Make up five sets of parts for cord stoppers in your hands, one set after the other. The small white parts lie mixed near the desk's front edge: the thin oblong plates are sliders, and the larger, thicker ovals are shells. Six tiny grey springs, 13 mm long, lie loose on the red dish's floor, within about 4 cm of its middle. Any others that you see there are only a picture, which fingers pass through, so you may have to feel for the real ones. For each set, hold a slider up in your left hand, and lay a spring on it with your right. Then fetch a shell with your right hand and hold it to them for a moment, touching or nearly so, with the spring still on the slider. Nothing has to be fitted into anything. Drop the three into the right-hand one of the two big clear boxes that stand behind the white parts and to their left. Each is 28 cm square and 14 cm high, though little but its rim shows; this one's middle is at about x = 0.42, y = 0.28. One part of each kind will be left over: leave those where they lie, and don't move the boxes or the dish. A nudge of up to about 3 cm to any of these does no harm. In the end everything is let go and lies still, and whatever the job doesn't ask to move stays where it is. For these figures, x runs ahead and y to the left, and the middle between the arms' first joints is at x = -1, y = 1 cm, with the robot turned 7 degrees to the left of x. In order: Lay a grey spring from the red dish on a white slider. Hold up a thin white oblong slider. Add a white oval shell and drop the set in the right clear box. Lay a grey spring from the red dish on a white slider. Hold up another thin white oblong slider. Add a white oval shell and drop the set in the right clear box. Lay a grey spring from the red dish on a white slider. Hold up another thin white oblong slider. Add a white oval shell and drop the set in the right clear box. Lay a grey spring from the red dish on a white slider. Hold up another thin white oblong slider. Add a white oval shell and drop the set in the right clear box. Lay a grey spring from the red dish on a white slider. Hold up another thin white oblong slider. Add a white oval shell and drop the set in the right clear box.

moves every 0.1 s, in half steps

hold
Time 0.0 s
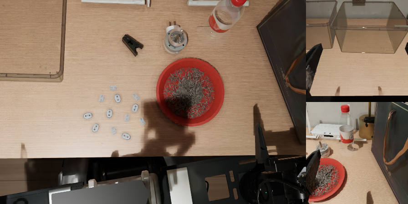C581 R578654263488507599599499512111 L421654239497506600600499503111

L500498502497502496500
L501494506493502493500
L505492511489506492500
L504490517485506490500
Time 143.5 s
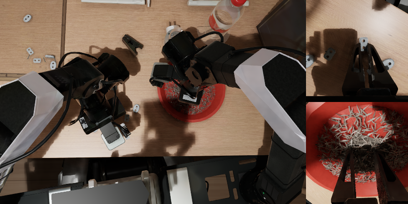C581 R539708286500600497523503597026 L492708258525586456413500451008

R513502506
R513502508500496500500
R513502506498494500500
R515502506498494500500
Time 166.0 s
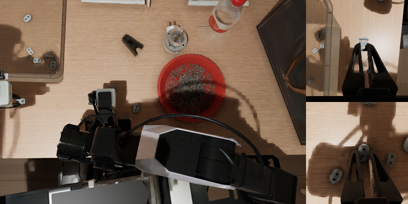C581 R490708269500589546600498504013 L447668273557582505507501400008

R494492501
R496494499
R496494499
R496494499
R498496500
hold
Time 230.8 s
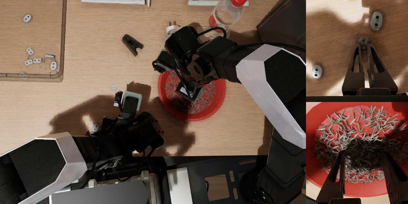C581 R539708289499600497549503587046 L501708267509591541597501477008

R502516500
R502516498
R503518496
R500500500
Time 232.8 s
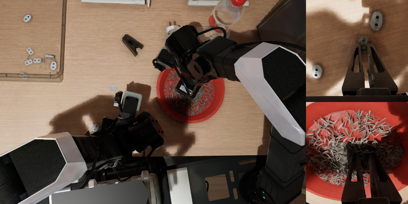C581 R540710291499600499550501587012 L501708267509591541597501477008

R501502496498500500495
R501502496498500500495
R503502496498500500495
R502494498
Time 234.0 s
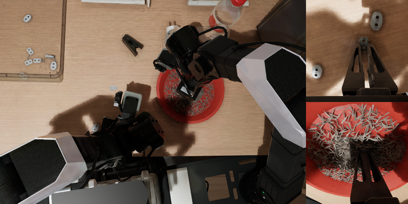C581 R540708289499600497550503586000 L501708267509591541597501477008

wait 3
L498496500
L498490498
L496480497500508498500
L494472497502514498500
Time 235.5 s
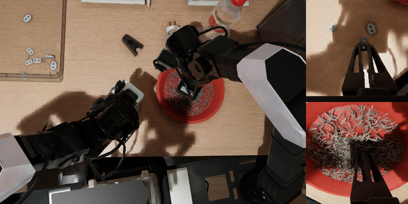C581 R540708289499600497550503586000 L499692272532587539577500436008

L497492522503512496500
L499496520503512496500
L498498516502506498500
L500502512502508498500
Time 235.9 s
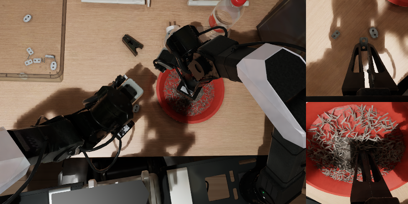C581 R540708289499600497550503586000 L499692274536586537572500431008

L505506511502516498500
L501506508500510498500
L497506506
L497504504
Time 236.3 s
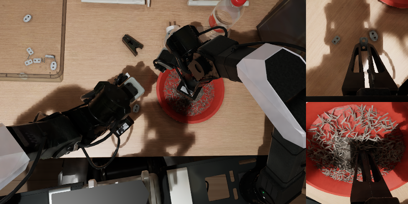C581 R540708289499600497550503586000 L500692275540585536567500426008

hold
hold
R494500497500490500540
R488500496500482500540
R484500496500480500533
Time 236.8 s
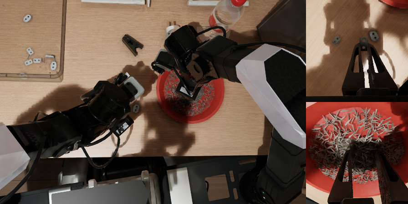C581 R539708289498600498544503590035 L500692276540585536567500426008

R485502494500480500513
R485504494500478498500
R487504494500478498500
R487504494498478498500
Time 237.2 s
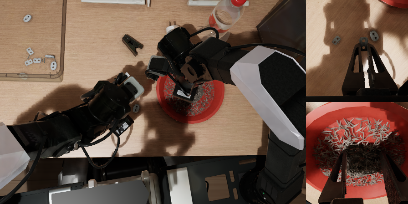C581 R536708289498600498532502595043 L500692276540585536567500426008

R487504494498478498500
R487504494498480500500
R487504494500480500500
R487504494500478498500
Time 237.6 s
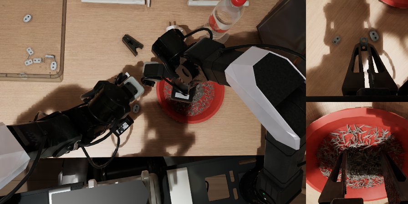C581 R533708288499600498518503598043 L500692276540585536567500426008

R485504492498478498500
R491508495498488498500
R498514498
R502516498
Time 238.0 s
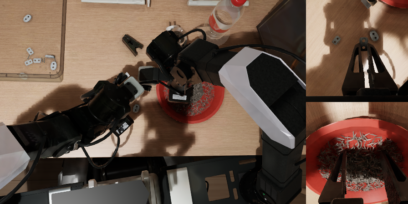C581 R531709287499600497509503600043 L500692276540585536567500426008

R502516498
R503518496
R504518497
R500500500500500500500
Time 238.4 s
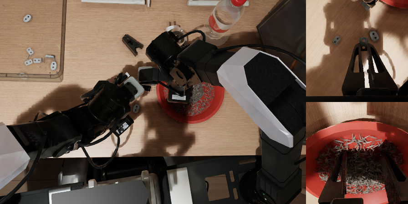C581 R531709287499600498509502600043 L500692276540585536567500426008

hold
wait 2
R502504500500500500495
R502504500500500500495
R502504498500500500491
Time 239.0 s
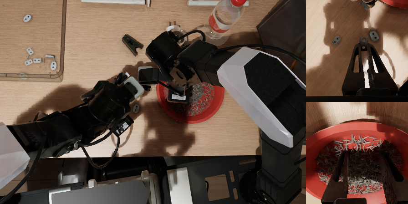C581 R531709288499600498508502600039 L500692276540585536567500426008

R500502498500500500491
R502502498498500498491
R503502496498500498491
R503504496498500500491
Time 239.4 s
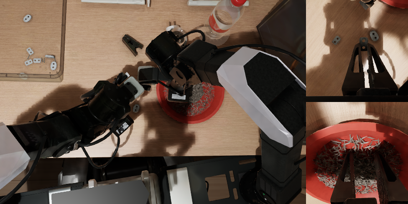C581 R531709288499600499508501600025 L500692276540585536567500426008

R500502498500500500491
R501502496498500500491
R503502496498500500491
R502502498498500500492
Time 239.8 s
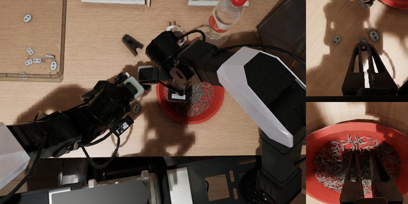C581 R531710288499600499509501600014 L500692276540585536567500426008

R502502498500500500493
R500502498500500500495
R500502498500500498495
R502502500500500498495
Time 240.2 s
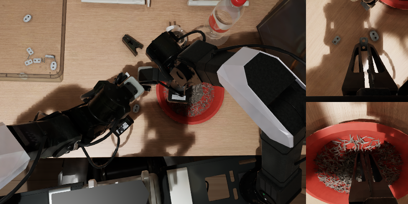C581 R531710287499600498508502600001 L500692276540585536567500426008

hold
R500494502
R500484500
R500486502
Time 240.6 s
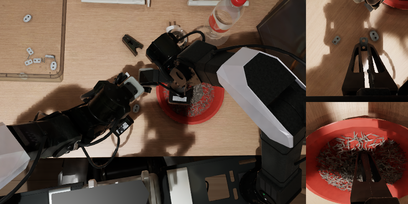C581 R532709286500600496508504600000 L500692276540585536567500426008

R495488507
R495490509
R495490509
R495490507
R495490507
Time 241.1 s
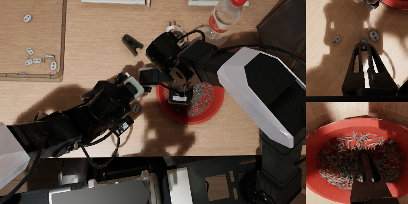C581 R531709286500600497508503600000 L500692276540585536567500426008

R495492505
R497496504
hold
hold
R503500506500494500540
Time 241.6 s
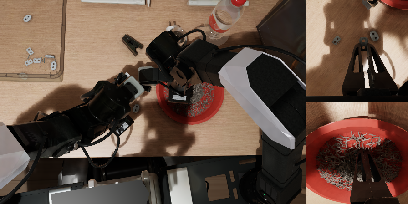C581 R531708287500600498507502600005 L500692276540585536567500426008

R507500511500488500540
R509500511500486500528
R513502512500488500509
R509502507500492500500
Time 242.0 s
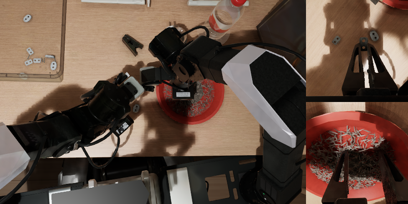C581 R533708289500600498498502600038 L500692276540585536567500426008

R507502507500492500500
R507502509500488500500
R511502511500486498500
R511502511500488498500
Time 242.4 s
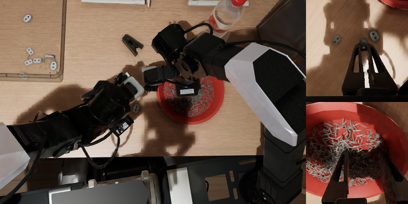C581 R534708291500600499490501599039 L500692276540585536567500426008

R507504507498492500500
R504510503
R502514500
R502516498
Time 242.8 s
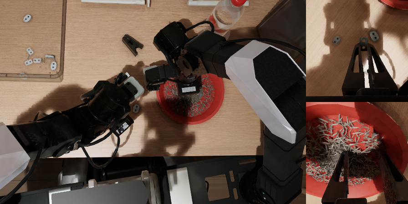C581 R535708292500600499487501599039 L500692276540585536567500426008

R502518498
R503518496
R503518496
R500500500500500500500
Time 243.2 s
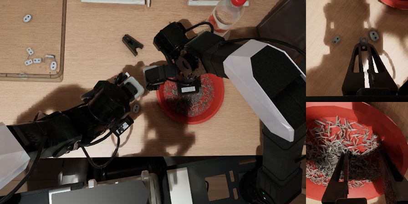C581 R535710293500600499487501599039 L500692276540585536567500426008

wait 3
R500504498498500500495
R500504498500500500495
R500504498500500500491
R500502500500500500491
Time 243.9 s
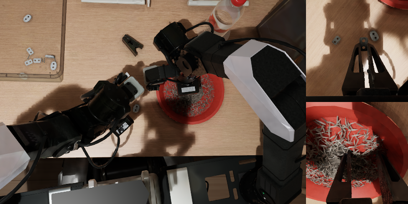C581 R534710292500600499487500599031 L500692276540585536567500426008

R500502500500500500491
R500502500500500500491
R500502500500500500491
R500502500500500500491
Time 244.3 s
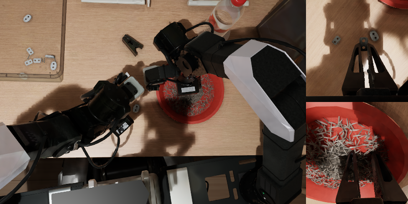C581 R534710292499600499487501599018 L500692276540585536567500426008

R500502500500500500491
R500502500500500500492
R500502500500500500494
R500502500500500500495
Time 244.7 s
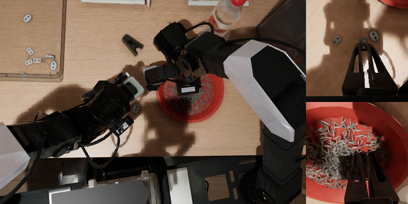C581 R534710292499600499487501599007 L500692276540585536567500426008

R500502500500500500495
R500502500500500500495
R502494500
R502486502
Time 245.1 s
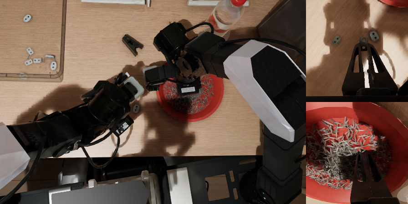C581 R534710292499600499487501599000 L500692276540585536567500426008

R502486502
R500490502500500500506
R500492502
R500492500
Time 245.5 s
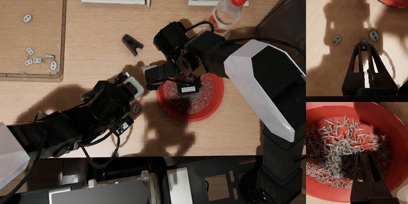C581 R534709292499600499487501599000 L500692276540585536567500426008

R500492500
R500492500
R500494502
hold
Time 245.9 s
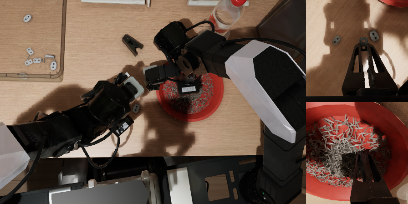C581 R534708292499600499487501599000 L500692276540585536567500426008

hold
hold
R504500497500502500540
R511500493500504500540
R515500492500506500529
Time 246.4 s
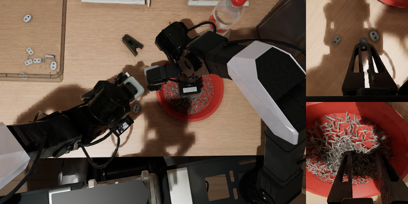C581 R535708292499600499487501599035 L500692276540585536567500426008

R515502490498506498510
R513502490
R515502490500504500500
R515500490500506500500
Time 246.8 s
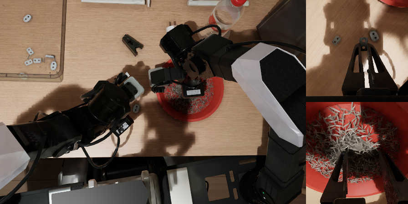C581 R538708290500600499490501599040 L500692276540585536567500426008

R515500490500506500500
R515502490500506500500
R515502490498506500500
R515502490498506500500
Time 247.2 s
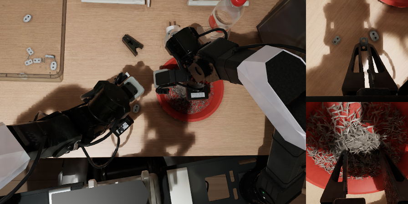C581 R541708289500600499493501600040 L500692276540585536567500426008

R513502490500506500500
R516502488500506500500
R509502491
R511502493498504500500
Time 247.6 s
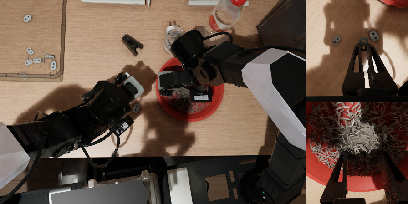C581 R543708287500600499496501600040 L500692276540585536567500426008

R511500493498506500500
R515500490500506500500
R513502490500506500500
R514502488498506500500
